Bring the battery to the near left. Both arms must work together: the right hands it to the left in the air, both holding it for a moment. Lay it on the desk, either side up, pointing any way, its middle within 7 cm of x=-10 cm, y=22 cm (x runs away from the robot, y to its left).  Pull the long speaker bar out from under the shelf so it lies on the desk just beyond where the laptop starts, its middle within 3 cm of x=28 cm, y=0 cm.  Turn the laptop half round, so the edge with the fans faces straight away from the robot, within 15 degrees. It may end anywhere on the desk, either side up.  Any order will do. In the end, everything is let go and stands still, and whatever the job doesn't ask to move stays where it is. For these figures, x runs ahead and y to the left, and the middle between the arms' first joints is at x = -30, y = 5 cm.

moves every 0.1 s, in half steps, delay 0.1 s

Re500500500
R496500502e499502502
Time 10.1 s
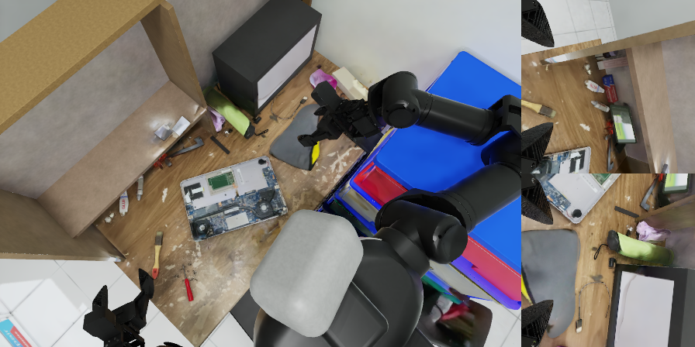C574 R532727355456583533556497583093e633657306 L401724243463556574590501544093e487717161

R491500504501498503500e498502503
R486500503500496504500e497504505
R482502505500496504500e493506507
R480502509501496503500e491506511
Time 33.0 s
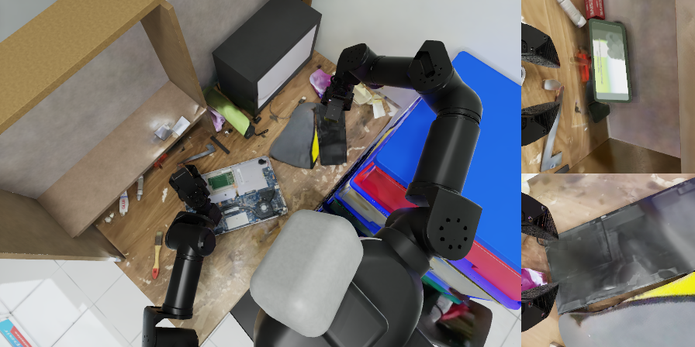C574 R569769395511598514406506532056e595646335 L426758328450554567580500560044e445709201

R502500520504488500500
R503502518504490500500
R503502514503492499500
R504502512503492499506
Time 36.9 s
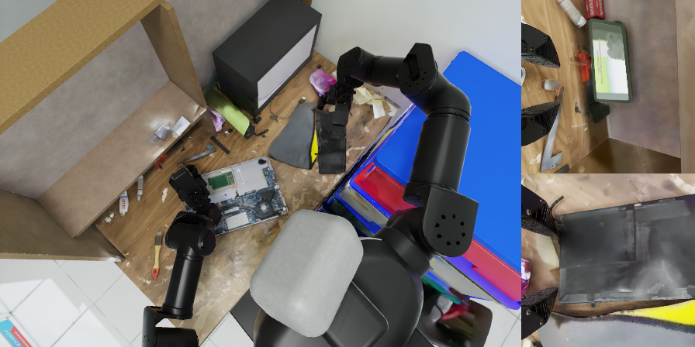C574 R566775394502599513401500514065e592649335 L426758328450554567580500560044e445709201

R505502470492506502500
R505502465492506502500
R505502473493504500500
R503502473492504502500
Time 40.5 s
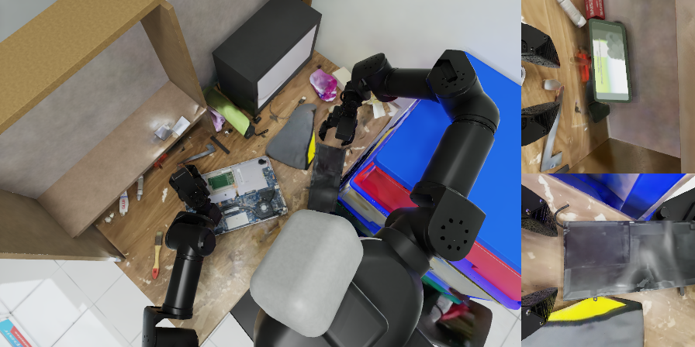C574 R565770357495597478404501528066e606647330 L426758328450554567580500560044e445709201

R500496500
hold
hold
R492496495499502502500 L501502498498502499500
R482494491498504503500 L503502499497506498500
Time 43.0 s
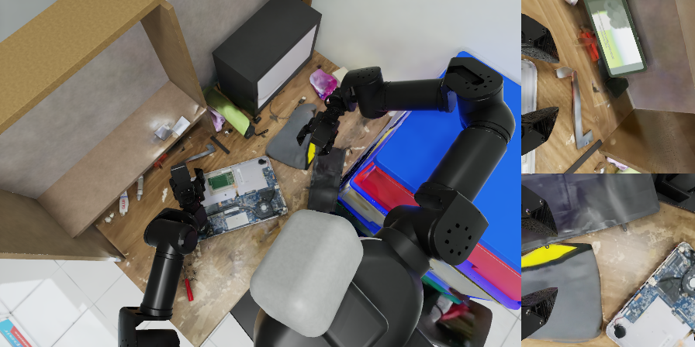C574 R540761346479595478413492548066e613646326 L432759327472566569594506533057e435701202

R482498487499504502507 L501504498496506500500
R479498484499506502507 L504504498496508500500
R477498476500504504505 L503500499496508500500
R477500476500504504500 L505504496494508498500
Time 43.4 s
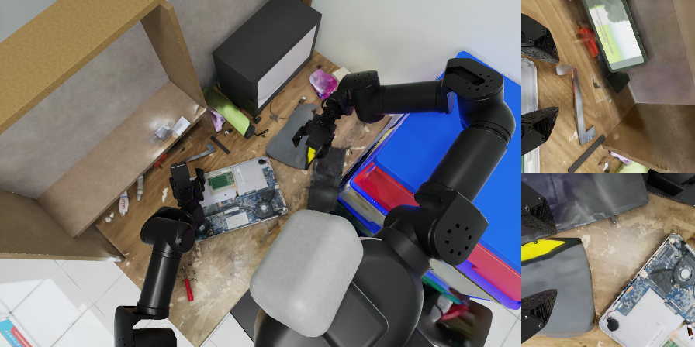C574 R536760343477595479415490551071e613646326 L432759327475568569596506528057e434699203

R481500478499506502500 L506504499496508500500
R479500477499506502500 L504504498496508500500
R477500476498504503500 L505506496493510500500
R481500478498504503500 L502504497496508500500
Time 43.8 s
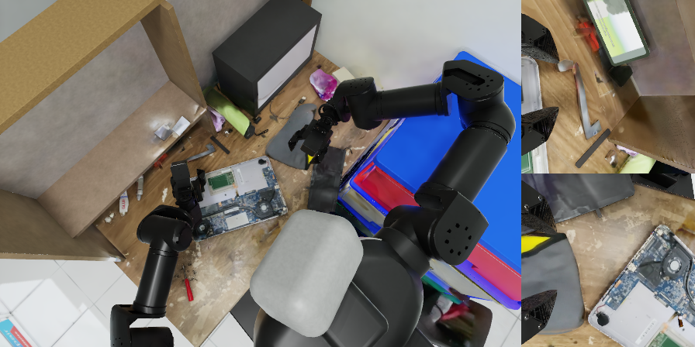C574 R532760339474594480417489555072e613646326 L434760327480570568597507522057e432698204

R482500479499504502505 L501502498496506500507e500500504
R482500477499504502505 L502504497496508500507
R480502476501506503500 L507502500497508498506
R481502474500506504500 L504504498494508498500
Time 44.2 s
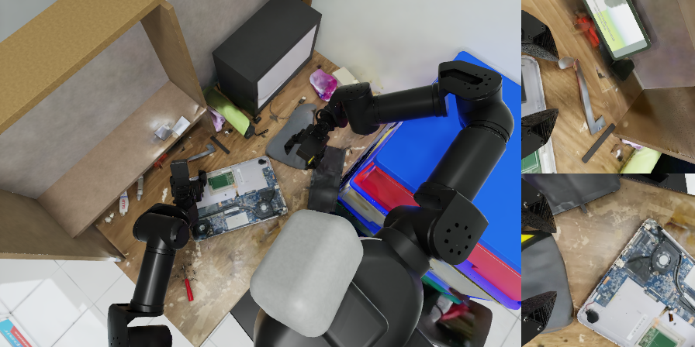C574 R528760335471594481420487558075e612646327 L435760327484572567599507516063e432697205

R482502472 L502504497493508500500
R483502475499504502500 L503502499494508501500
R480502476499506502500 L507502500496508500500
R481502474498506503500 L506502499496508500500
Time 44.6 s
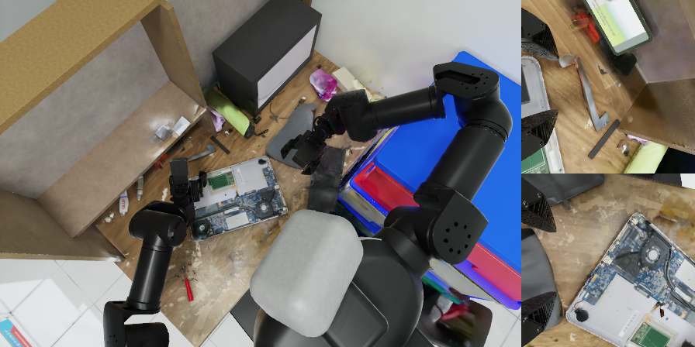C574 R524761330468593482422486561076e611646327 L435760326488575565599507510064e430695206

R489502484 L504502498496506500500
R490502482499502502505 L504502498496506500500
R482502479499504502505 L506504499496508500500
R479502473499504502500 L506504499496508500500
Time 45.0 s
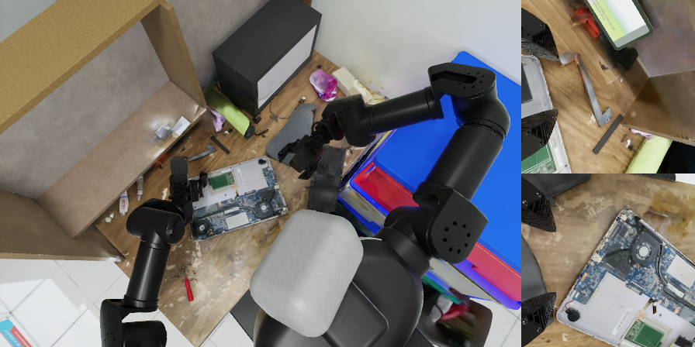C574 R521761326466592482425485564078e610646328 L436760326492576564600507505064e429693208

R481502474499504502500 L506504499496508500500
R481502474499504502500 L506502499496508500500
R483504475499506502500 L506502499494508498500
R481502474498504503500 L506502499494508498500
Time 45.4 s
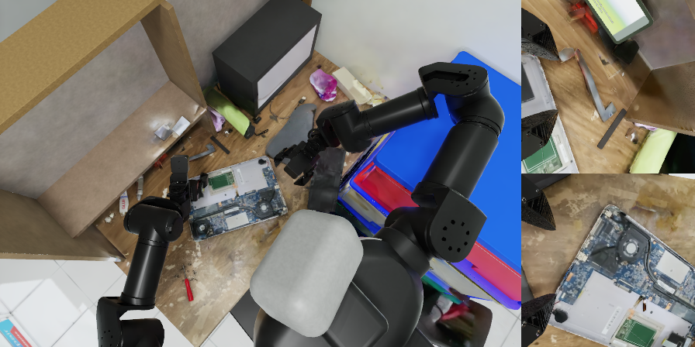C574 R517762322464592483427484567080e607646330 L437761326496578562600506499064e428691209

R483502475498504503500 L506502499496508500500
R489502484 L504504498497506501500
R488502481500502500500 L504504498496506500507
R484502480499504502500 L505504496494508498507
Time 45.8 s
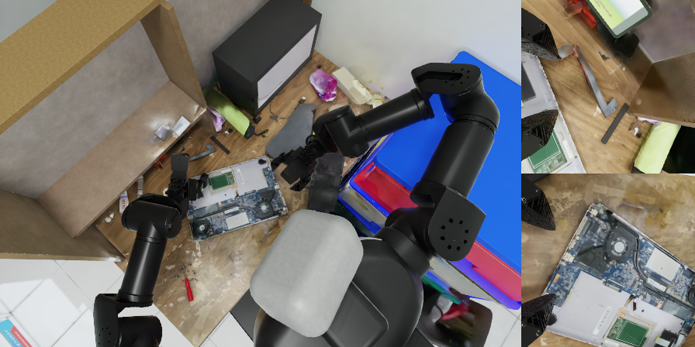C574 R514762318462591484430483569080e604646331 L438761326499580560600506494065e428689211

R481502474498504503500 L503502499496508500506
R483504475499506502500 L504502498494508501500
R482502472499504502500 L507504497494508501500
R481502474499504502500 L507502500496508500500
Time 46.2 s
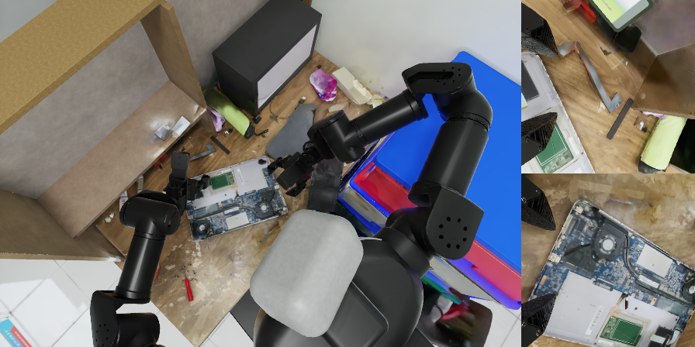C574 R510762314460590485433482572080e601647333 L439761326502582557599506488071e427687213

R483504475499506502500 L507504497494508498500
R482502472498504503500 L504502498494508498500
R488502481 L503502499497506501500
R489502484500502500508 L503502499497506501500
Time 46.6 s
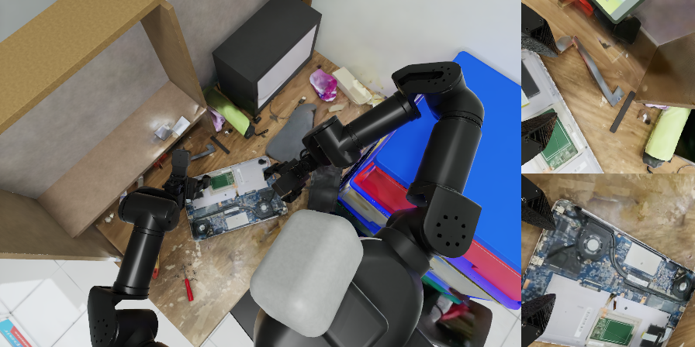C574 R507763309457589486436481574080e597648334 L440761326506584555598504482071e426685215

R484502480499506502508 L507504497496508500500
R480502471498504503506 L504502498496508500500
R483504475499504502500 L507504497494508498500
R482502472499504502500 L504504498493508500500
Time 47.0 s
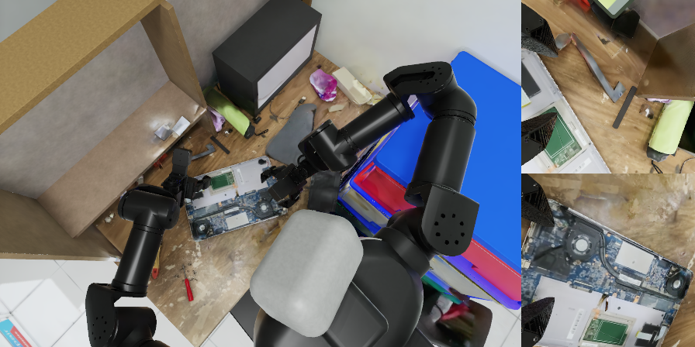C574 R504763306455589487439480577087e593649335 L441762325509585552597504477071e426683217

R481502474499504502500 L506502499494508501500
R482504472499504502500 L506502499496508500500
R483504475499504502500 L505504496494508498500
R484502476498504503500 L504502498493510500508
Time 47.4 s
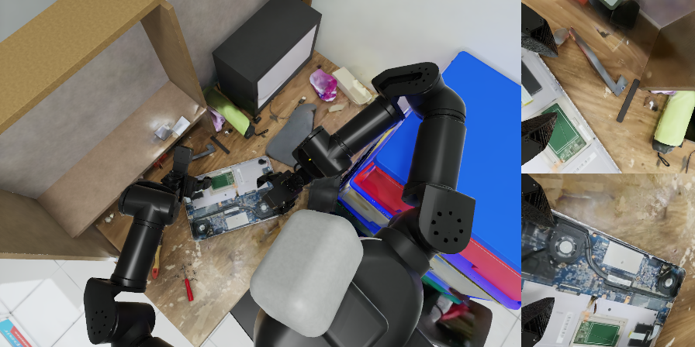C574 R500763301454588489442479579088e588651336 L442762325513587548596502471071e426681219

R482502477498506503500 L507502500493512500508
R484502473 L508504498493512500506
R484502476499504502500 L507504497494512498500
R487502480 L506502499496510500500
